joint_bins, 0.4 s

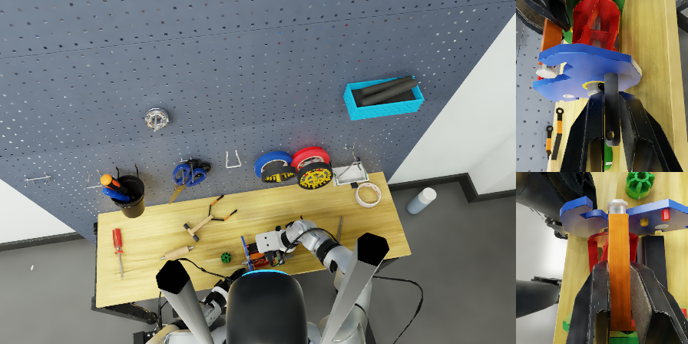R joints -57 -30 66 37 18 -4 53, 250 -18 70, -16 62 -76, 97 22 -2, 13. L joints -9 33 -52 24 44 -12 26, 207 44 33, 70 -61 -36, -53 -12 -84, 10. Camera 6 17 1128, 43 -3 -90, -4 -100 1

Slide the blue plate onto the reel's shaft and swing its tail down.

128 128 128 128 128 128 128 0 129 127 129 123 126 134 123 0
